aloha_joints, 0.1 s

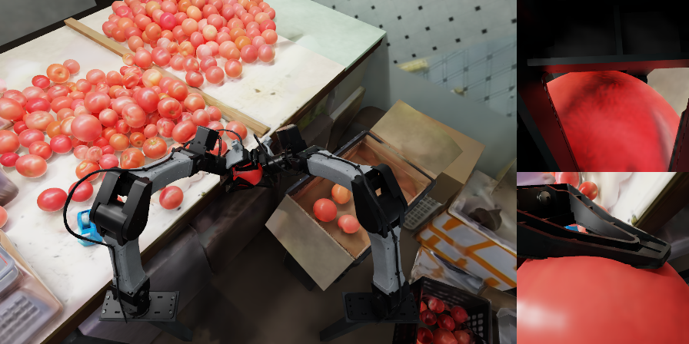R joints 33 123 90 -14 -55 52, 363 52 135, -11 90 -41, 0 -41 -91, 90. L joints -24 110 75 -17 49 42, 371 42 128, 7 -85 -52, -100 -9 1, 87. Camera -165 27 923, 57 -2 -82, 0 -100 2
[-0.414, 1.917, 1.313, -0.291, 0.849, 0.738, 0.89, 0.571, 2.141, 1.573, -0.238, -0.963, 0.911, 0.91]

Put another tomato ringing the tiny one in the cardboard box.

[-0.414, 1.916, 1.313, -0.293, 0.854, 0.738, 0.87, 0.570, 2.139, 1.573, -0.215, -0.940, 0.912, 0.89]
